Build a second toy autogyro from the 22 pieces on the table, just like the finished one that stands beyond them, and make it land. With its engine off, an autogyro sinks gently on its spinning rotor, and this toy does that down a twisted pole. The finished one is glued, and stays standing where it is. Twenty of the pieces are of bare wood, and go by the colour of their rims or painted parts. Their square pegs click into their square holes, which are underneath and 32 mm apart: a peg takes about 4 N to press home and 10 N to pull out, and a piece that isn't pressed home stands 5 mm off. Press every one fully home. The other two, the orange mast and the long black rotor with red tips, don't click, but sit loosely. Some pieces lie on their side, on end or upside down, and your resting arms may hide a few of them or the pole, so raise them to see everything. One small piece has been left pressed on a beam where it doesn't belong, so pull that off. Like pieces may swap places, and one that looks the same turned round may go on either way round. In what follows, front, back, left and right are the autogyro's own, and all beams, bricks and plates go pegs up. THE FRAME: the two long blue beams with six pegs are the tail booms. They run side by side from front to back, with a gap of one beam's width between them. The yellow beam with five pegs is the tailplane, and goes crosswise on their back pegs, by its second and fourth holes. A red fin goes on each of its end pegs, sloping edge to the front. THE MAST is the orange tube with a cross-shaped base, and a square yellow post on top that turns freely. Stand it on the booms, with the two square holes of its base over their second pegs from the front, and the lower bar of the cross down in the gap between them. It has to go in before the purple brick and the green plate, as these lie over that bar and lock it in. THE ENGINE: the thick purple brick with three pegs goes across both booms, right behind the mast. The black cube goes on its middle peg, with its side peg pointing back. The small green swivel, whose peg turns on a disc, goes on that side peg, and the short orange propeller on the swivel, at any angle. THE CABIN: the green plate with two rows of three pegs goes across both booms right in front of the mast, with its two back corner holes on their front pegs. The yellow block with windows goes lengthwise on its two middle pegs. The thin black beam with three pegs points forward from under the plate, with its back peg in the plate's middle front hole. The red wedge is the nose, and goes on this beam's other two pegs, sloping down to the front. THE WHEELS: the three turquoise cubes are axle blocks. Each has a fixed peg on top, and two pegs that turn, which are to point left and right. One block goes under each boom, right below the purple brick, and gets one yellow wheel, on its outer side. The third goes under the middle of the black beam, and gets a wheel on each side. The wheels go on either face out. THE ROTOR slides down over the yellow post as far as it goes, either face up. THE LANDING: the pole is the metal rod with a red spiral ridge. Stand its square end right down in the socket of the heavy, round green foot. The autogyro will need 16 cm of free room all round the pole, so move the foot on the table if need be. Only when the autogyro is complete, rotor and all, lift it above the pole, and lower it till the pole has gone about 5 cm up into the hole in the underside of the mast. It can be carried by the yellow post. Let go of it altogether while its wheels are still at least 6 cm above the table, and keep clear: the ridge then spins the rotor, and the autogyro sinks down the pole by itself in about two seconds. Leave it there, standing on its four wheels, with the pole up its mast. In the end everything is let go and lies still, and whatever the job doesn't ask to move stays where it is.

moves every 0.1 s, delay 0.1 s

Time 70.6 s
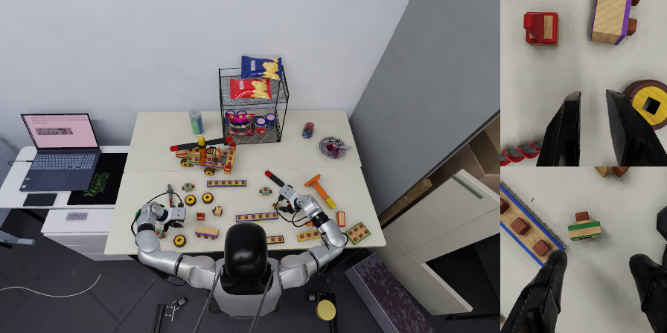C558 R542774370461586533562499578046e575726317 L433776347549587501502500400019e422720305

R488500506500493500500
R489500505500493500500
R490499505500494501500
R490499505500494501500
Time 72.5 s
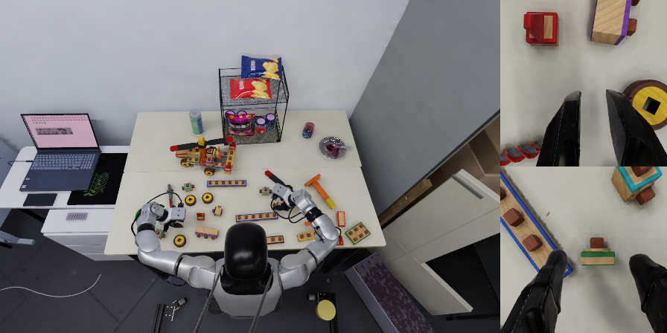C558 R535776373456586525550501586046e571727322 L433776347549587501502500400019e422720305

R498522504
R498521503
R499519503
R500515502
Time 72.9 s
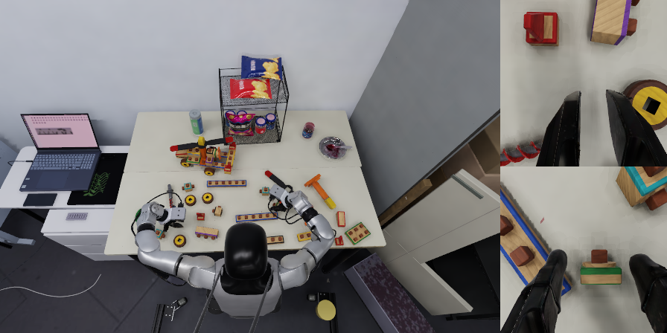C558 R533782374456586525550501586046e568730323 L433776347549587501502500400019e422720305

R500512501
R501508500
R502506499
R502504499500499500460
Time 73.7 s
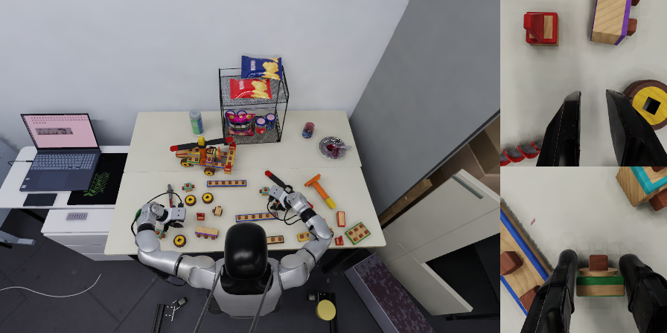C558 R532785375455586526550500587030e567732323 L433776347549587501502500400019e422720305

R502503498499500499470
R501495497
R501487498
R494482506500496501490
R487479515502493504490
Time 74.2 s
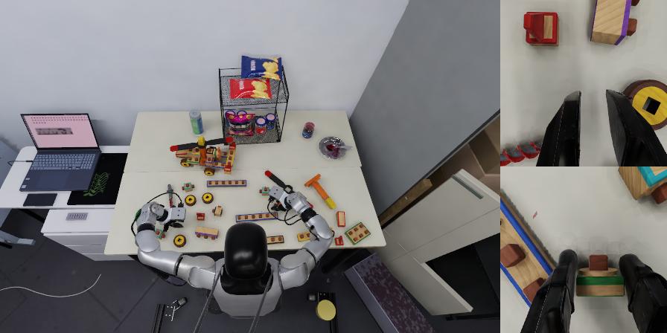C558 R533783374457587524549500587030e567731324 L433776347549587501502500400019e422720305

R488484517502493503490
R494497512501497501490
R496505510501500500490
R497507508501502499490
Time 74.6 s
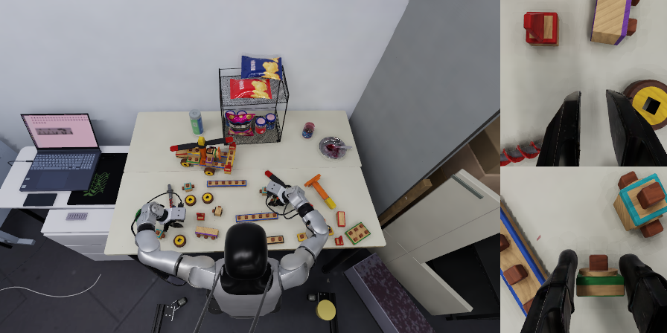C558 R529781378453586522544502590030e563730327 L433776347549587501502500400019e422720305

R498505508
R498504507502502499490
R498503508
R497502507502502500490
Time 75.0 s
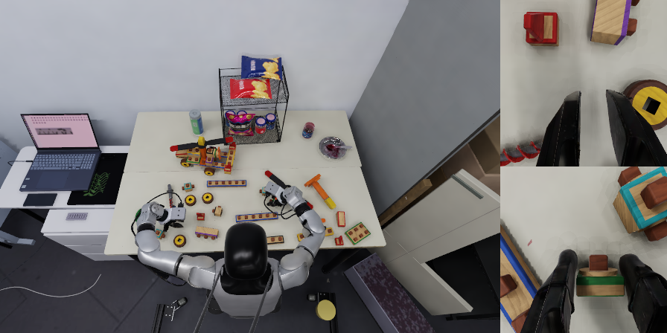C558 R528784379454586522546502589030e561731328 L433776347549587501502500400019e422720305

R498504507
R498503506
R499503504
R499503501
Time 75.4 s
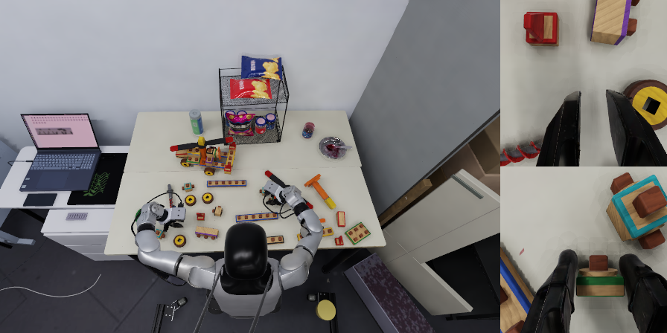C558 R527785381454586524547501588030e559732329 L433776347549587501502500400019e422720305

R499503500
R499502500
R499502500
R499503500
R499503500
R499502500
R499503500
R499503500
R499502500
R499502500
R499503500
R499503500500501499516
R500502500500501499516
R500502500499501499513
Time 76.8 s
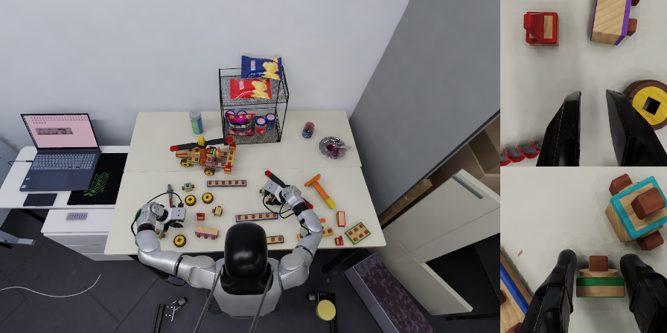C558 R527785381455586524547500588038e559732329 L433776347549587501502500400019e422720305

R499498501
R499497502
R499497502
R499497502
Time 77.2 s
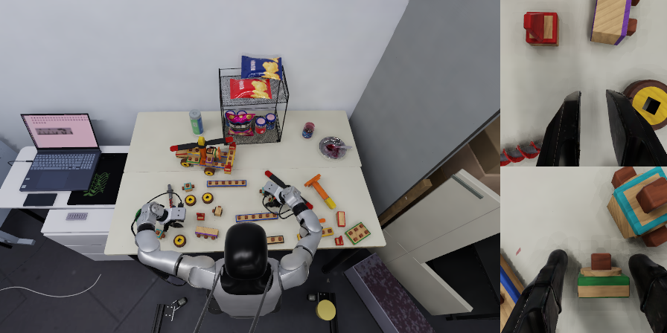C558 R527786381455586524548501588045e559732329 L433776347549587501502500400019e422720305

R502489500
R505482497
R502470490499494503500
R498462485498490505500
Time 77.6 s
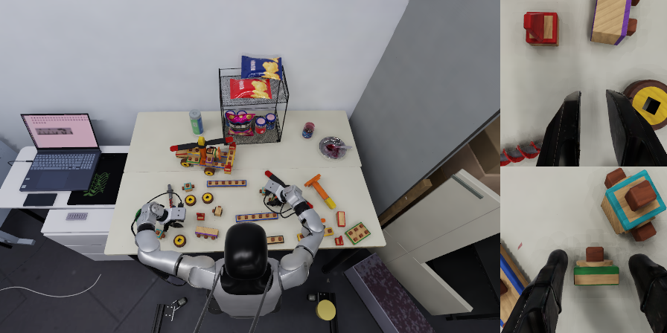C558 R529782381456587524547500588045e561730328 L433776347549587501502500400019e422720305

R492466480499484505500
R486475477499481505500
R482486476500479503500
R482492477501478501500
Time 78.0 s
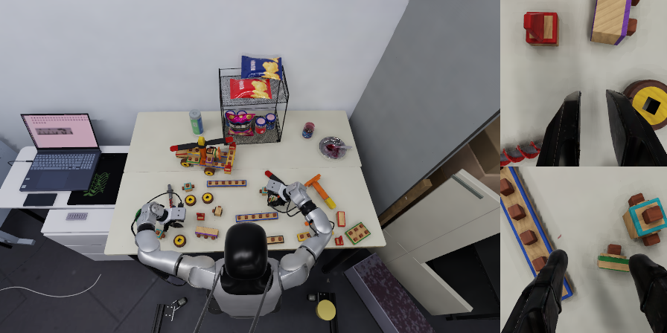C558 R527772374449585514531503595045e566725327 L433776347549587501502500400019e422720305

R482499477502478499500
R484503480502480499500
R488503485502486499500
R491505488501490499500
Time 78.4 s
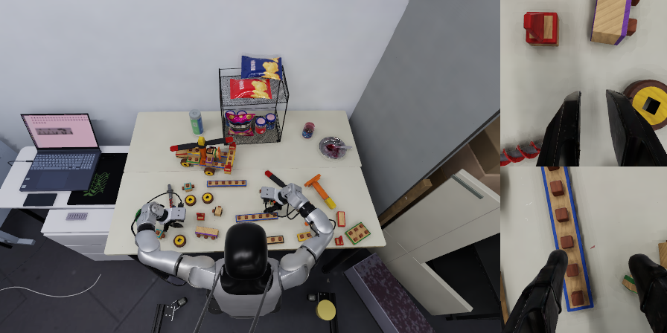C558 R521771367447585502507502600045e566724326 L433776347549587501502500400019e422720305

R491507489501492499500
R493508490501494499500
R494507491500495499500
R494506493500495500500
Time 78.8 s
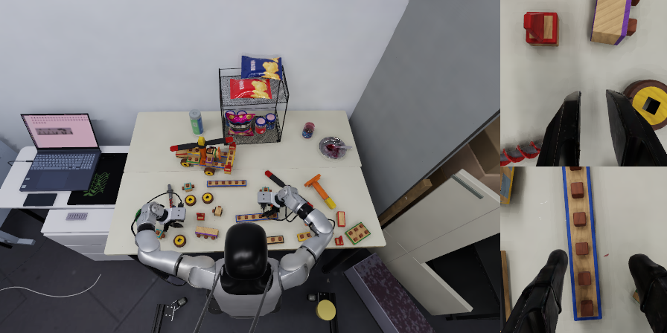C558 R518773363448586498497501600045e566725326 L433776347549587501502500400019e422720305

R495506494500496500500
R495505494500496500500
R495505493500496500500
R496504495500497500500
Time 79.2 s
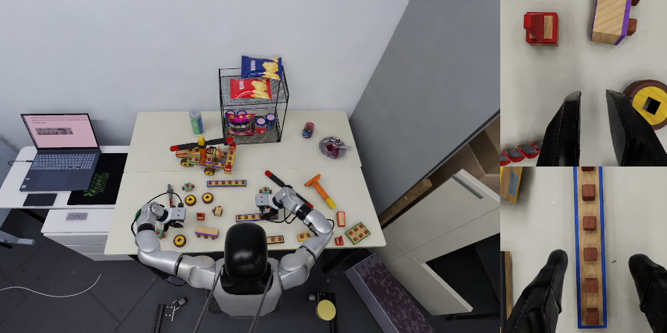C558 R517774361449586495492501600045e566726326 L433776347549587501502500400019e422720305

R497503497
R499502499
hold
hold
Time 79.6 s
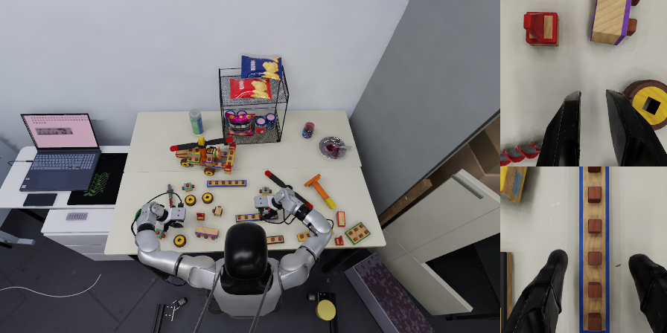C558 R516775360450586494490501599045e566726326 L433776347549587501502500400019e422720305

hold
hold
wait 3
R497507500
R495514500
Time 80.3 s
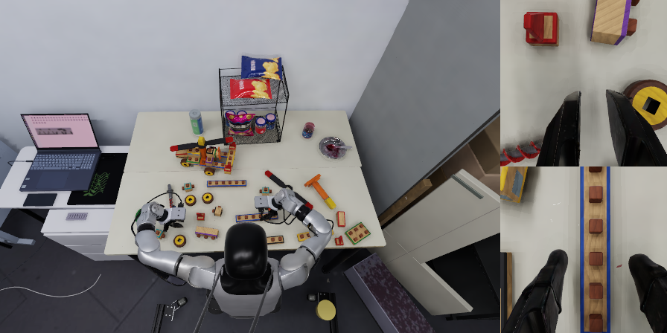C558 R516776360449586494490501599045e565727326 L433776347549587501502500400019e422720305

R494519500
R495521500
R496519500
R497517500
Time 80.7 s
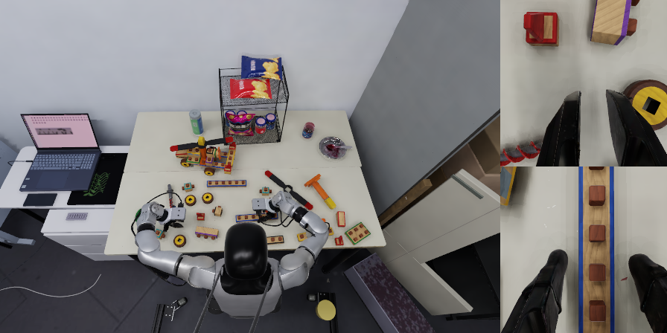C558 R513782360449586494490501599045e563730327 L433776347549587501502500400019e422720305

R498513500
R499510500
R500506500
R500504499
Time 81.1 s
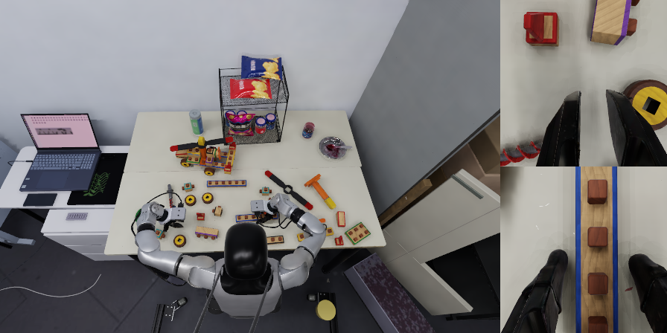C558 R512786360449586494490500599045e562732327 L433776347549587501502500400019e422720305

R500503499500500499460
R500502498500500499460
R500502498500500499469
R500502498500500499470
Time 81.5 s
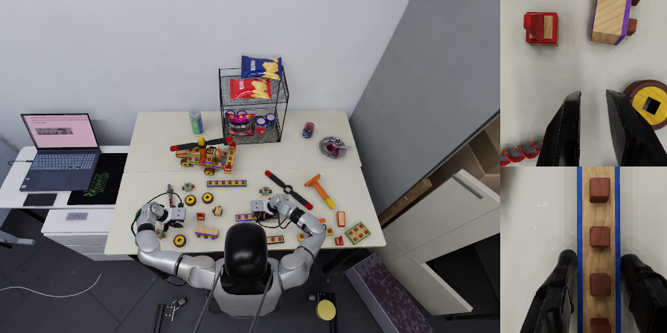C558 R512786360449586495490500600031e561733327 L433776347549587501502500400019e422720305

R501502498500500499470
R501491498
R501481499
R499487503499501500490
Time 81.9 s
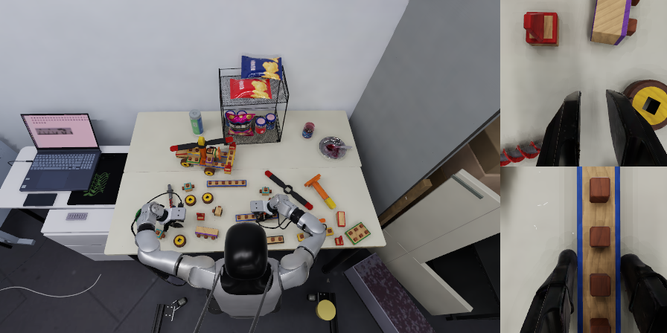C558 R513785360450587496490499600031e562732327 L433776347549587501502500400019e422720305

R495495508500503502490
R496502511500504502490
R497502511501504502490
R497502510501503501490
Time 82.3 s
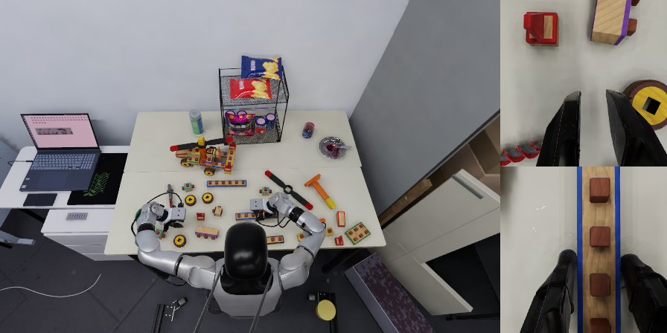C558 R512785361450587495493501600031e561732328 L433776347549587501502500400019e422720305

R497503509501503501490
R498503509
R498503510502502501490
R500502508
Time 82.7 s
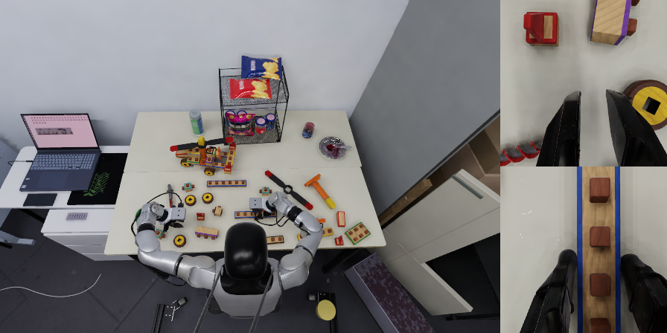C558 R511786363449586496495502600031e559733329 L433776347549587501502500400019e422720305

R501501506
R501501503
R501501502
R501501502
R501501502
R501501502
R501501502
R501501502
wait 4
R501501501500501499515 L512495507500502503537
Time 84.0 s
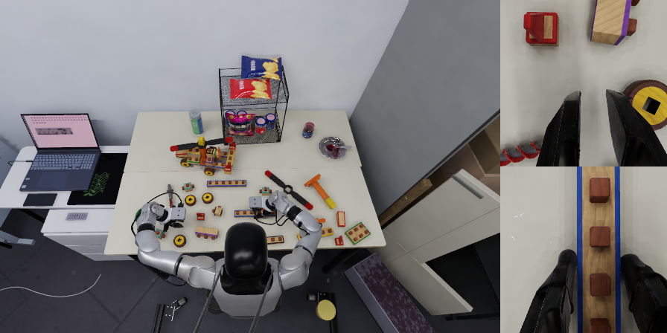C558 R511786364449586497496500600031e558733329 L433776347549587501502500400019e422720305

R501501501500501499515 L524490514500503506537
R501501501500501500512 L529490515500504507524
R500492498 L530495514499504508506
R502485499 L532497516499504508500
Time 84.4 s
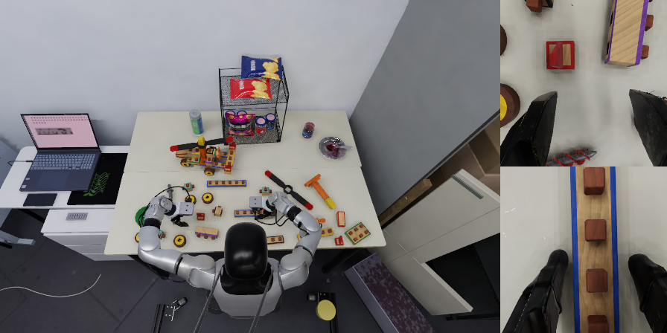C558 R512787365450587500498499600044e558733329 L441772352544590500498501400055e423718307

R503482499 L532498517500505508500
R505473500 L531500517500504509500
R507467500 L530502517501504509500
R507466499 L529502517501504508500
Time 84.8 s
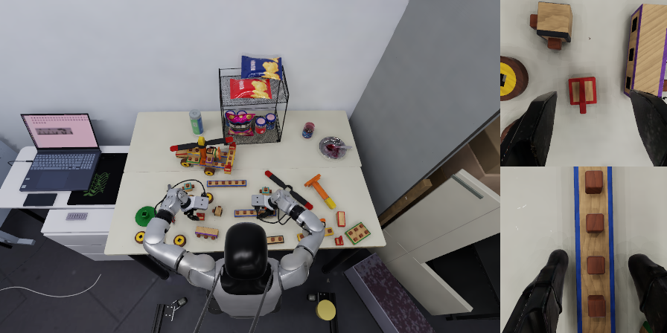C558 R514781365450587499498499600044e561730328 L453771358536593498492500400055e427718314

R503476498 L517502512501502506500
R500487499 L514503510501501505500
R498493500 L513503510501502504500
R498494501 L514503511501502504500
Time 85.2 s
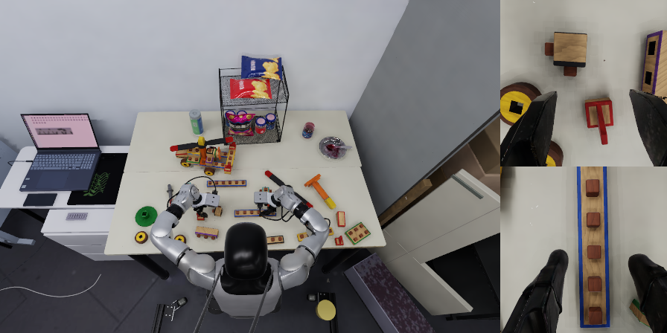C558 R516775365450586499498500600044e563726328 L461773362530595496488500401055e431719320

R499495501 L510502510501501504500
R499495501 L508501509502501503500
R498495501 L508500508502501503500
R499496500 L507500508502501503500
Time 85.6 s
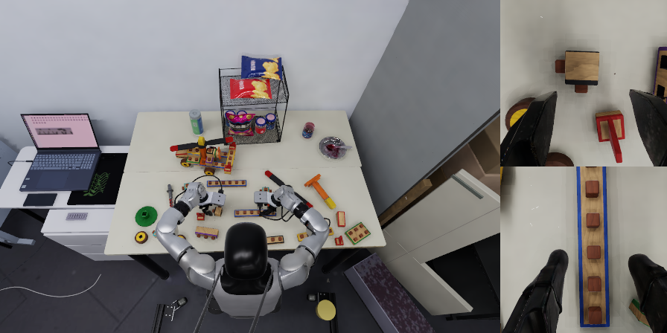C558 R516775365450586499498500600044e563726328 L465774364527596495487499401055e434720324

R499497500 L507500508502501502500
L507500507502501502500
L506499507
L504498506
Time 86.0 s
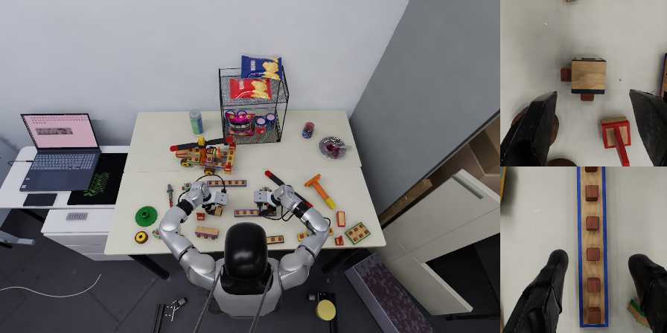C558 R515774365449586499497500600044e563726328 L467775365525597495486499401055e436721325

L502498505
L502497504
L502497504
L502498503
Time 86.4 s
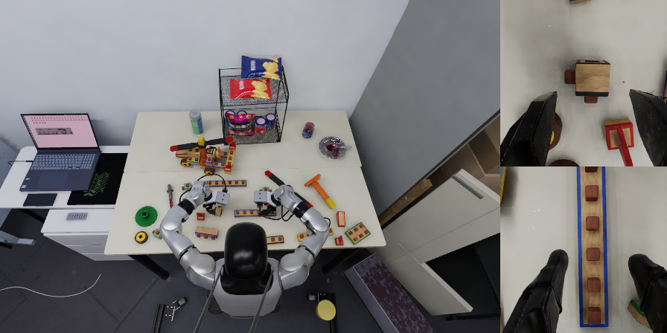C558 R515774365449586499497500600044e563726328 L468775366525597496485500401055e437721326

L501499502
hold
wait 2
L501505501500502500500
L502511501
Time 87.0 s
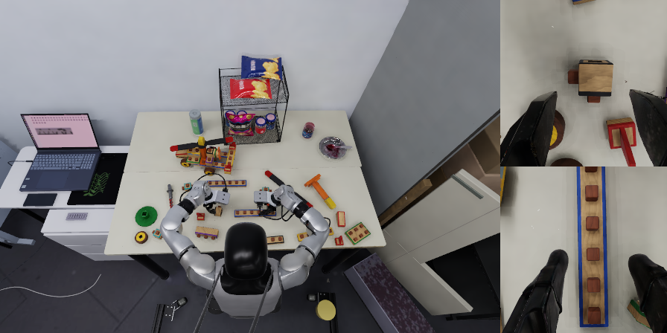C558 R515774365449586499497500600044e563726328 L468775367524597497485500401055e437721326

L502518501499502500500
L501524499499502501500
L501523498
L500520498
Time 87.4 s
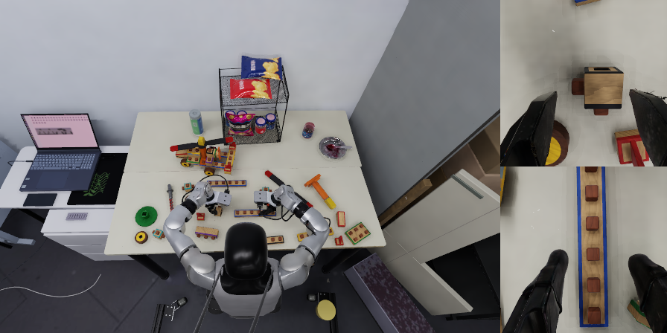C558 R515774365449586499497500600044e563726328 L469780368524597497482501402055e439723327

L500515497
L500512497
L499509497
L499507497
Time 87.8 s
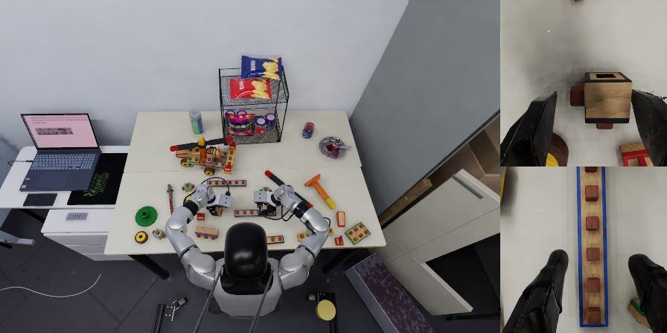C558 R515774365449586499497500600044e563726328 L470784368524597497482501402055e440726328

L499505497498500500460
L499504496498500500460
L499504496498500500460
L499504496499500500460
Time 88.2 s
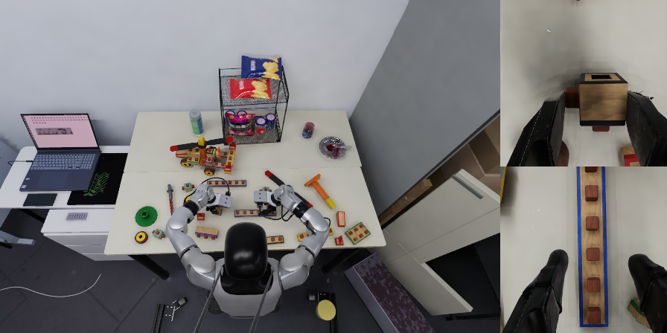C558 R515774365449586499497500600044e563726328 L470785368524597497482501402042e441726328

L499504497499500500460
L499503497499500500460
L498493497
L499484497
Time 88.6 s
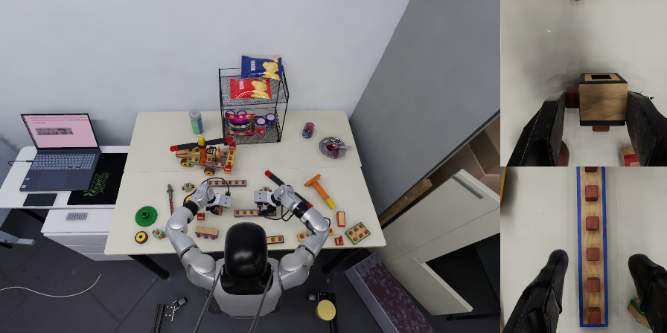C558 R515774365449586499497500600044e563726328 L470785368524597497482502402042e440726327

L493480488499494499490
L492479484500490497490
L493482482500489496490
L499496486500492497490
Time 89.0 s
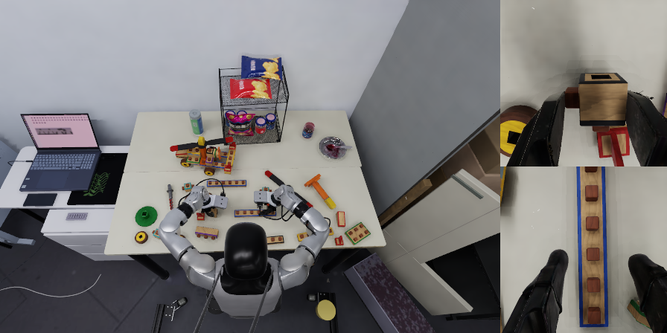C558 R515774365449586499497500600044e563726328 L465780363524597497491499400042e435723324

L501504492501495498490
L501507496502497499490
L500505499502497499490
L500504499502497500490
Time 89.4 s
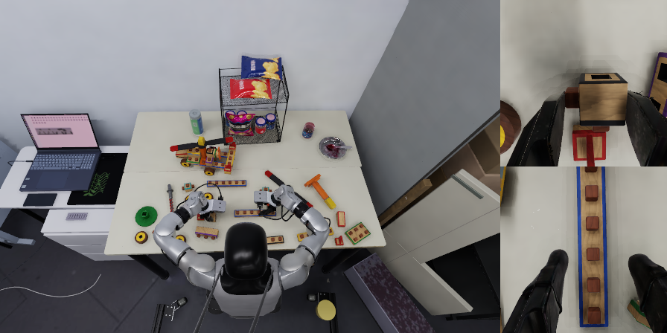C558 R515774365449586499497500600044e563726328 L464783359525597498498498400042e432723321

L500504500
L500503499
L499504499501498500490
L499504499
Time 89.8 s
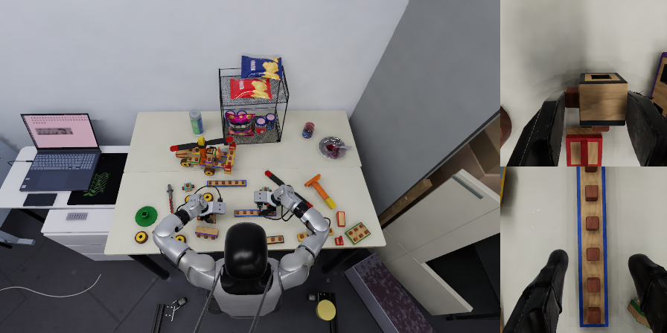C558 R515774365449586499497500600044e563726328 L463785358524597499500499400042e431724320

L499504499
L500504499
L500504499
L500503499
L500503499
L500504499
L500504499
L500503499
L500503499
L500504499
L500503499
L500503499
L500503499
R506495497498501507500 L500503499501499500515
R511490494497503515500 L500503499501499500515
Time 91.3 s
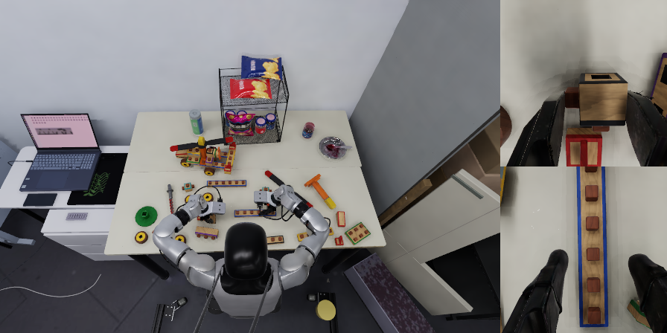C558 R516773365448586499498500600044e564726327 L463785358524597500500500400042e431724320

R513487491498504522500 L498493499500499500513
R510484491500504524500 L499477501
R509482492503503524500 L501464507504495496500
R508480493506503524500 L504458512507490493500
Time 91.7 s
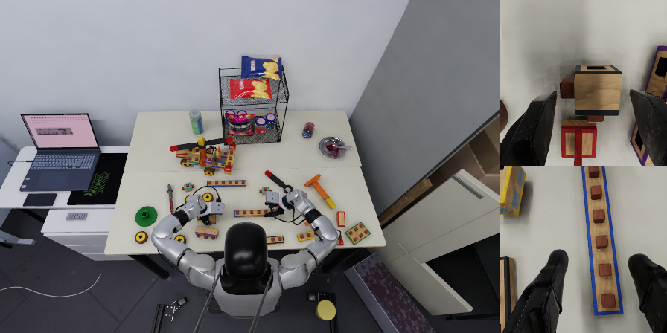C558 R522771362431572501504503600044e571728320 L461782357523597501503500400056e430722319

R509481493508504523500 L508462515510486490471
R509481494509506523500 L511468518511484489471
R509481495511507522500 L512474519512483488483
R510481496512508521500 L511478519511483488500
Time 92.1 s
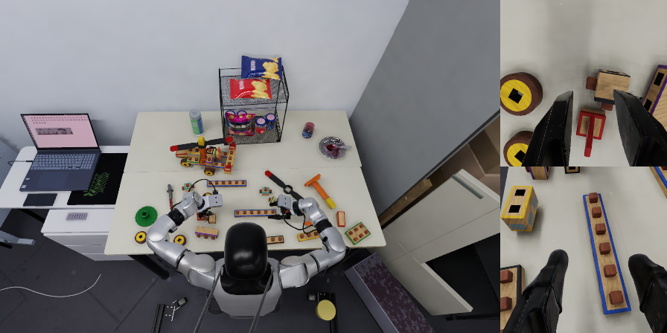C558 R526766359415551510510498599044e577731311 L463771362532594515520509402029e428718316

R511481496513510519500 L510482519511482488500
R512482496514511518500 L510483520512482489500
R513482495515511516500 L510485519512482489500
R513481495516512515500 L511486519512482489500
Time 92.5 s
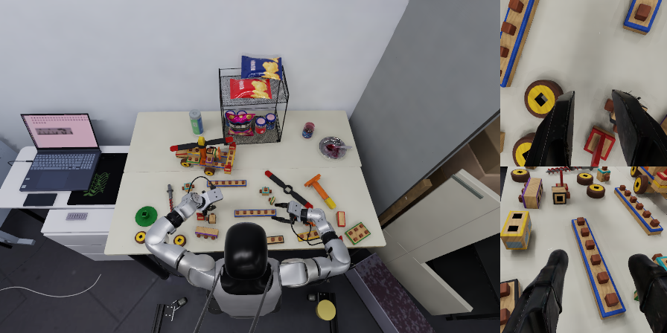C558 R530762357408530526524488596044e580733302 L466767368538586534542517411028e427720314

R508487496511508510500 L512488519512482488500
R503491498506504505500 L511489520512482488500
R500496500502501502500 L510490520513482488500e503522499
R500500498 L510490520513482489500e505525499
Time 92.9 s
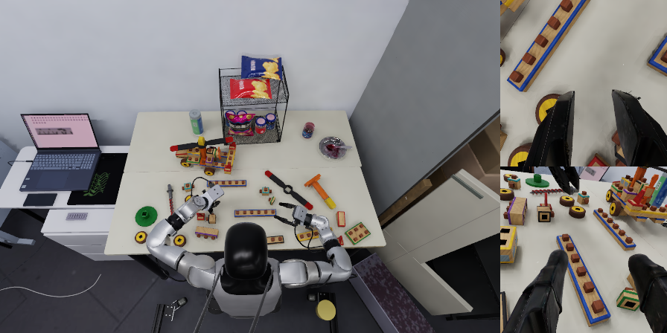C558 R532757356409517537533479592044e581735297 L469766374538576552563520425028e427725314

R501502498 L509490521513482489500
R501502498 L508489522514482490500
R501502498 L508492521514482489500
R500502499 L507494521514482489500
